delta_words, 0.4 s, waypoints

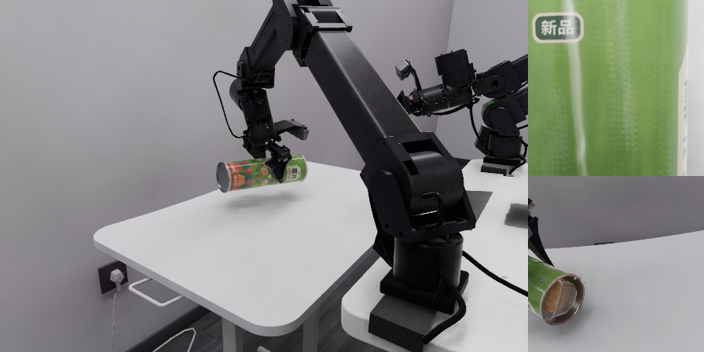R 276 135 910, -91 31 27, 36 29 89, 42. L 17 259 845, 22 94 27, 48 14 -87, 69. Camera 326, 0 30 95, 100 0 0

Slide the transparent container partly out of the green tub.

R left 57 down 13 near 29 tipnear 14 ccw 18 tipleft 2 close 20 L right 29 up 33 near 59 tipaway 1 ccw 10 tipright 1 close 12
